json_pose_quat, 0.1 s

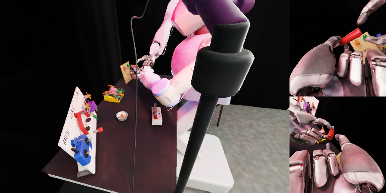R 443 -208 223, 65 76 -2, 21 -16 97, 35, tips -53 -66 200, -49 -110 200, -28 -75 101, -8 -76 93, 11 -84 84. L 493 -162 221, 52 -69 51, 23 -46 -86, 19, tips -45 81 193, -45 109 192, -28 79 96, -7 80 91, 13 87 82. Camera 236 816 597, 12 -82 -55, -99 -15 0
{"right": {"position": [0.443, -0.208, 0.223], "rotation": [0.156, 0.335, 0.630, 0.683], "gripper": 0.035, "thumb": [-0.053, -0.066, 0.200], "index": [-0.049, -0.110, 0.200], "middle": [-0.028, -0.075, 0.101], "ring": [-0.008, -0.076, 0.093], "little": [0.011, -0.084, 0.084]}, "left": {"position": [0.493, -0.162, 0.221], "rotation": [0.236, -0.181, 0.461, -0.836], "gripper": 0.019, "thumb": [-0.045, 0.081, 0.193], "index": [-0.045, 0.109, 0.192], "middle": [-0.028, 0.079, 0.096], "ring": [-0.007, 0.080, 0.091], "little": [0.013, 0.087, 0.082]}}

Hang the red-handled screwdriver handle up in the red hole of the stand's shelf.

{"right": {"position": [0.446, -0.205, 0.224], "rotation": [0.164, 0.333, 0.632, 0.680], "gripper": 0.037, "index": [-0.049, -0.109, 0.200], "middle": [-0.028, -0.074, 0.101]}, "left": {"position": [0.493, -0.162, 0.222], "rotation": [0.235, -0.182, 0.461, -0.836], "gripper": 0.010, "thumb": [-0.046, 0.081, 0.193]}}
